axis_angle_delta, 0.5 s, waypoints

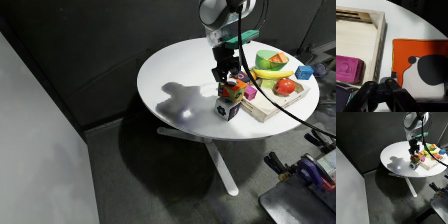R 546 111 147, -47 -9 -88, -21 98 1, 58. Camera 148 550 571, 65 -25 -71, -43 -90 -8

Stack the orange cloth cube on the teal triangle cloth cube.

position: -0.4 0.1 -0.5; rotation: -0.96 0.18 -0.21 0.6; gripper: 1.8
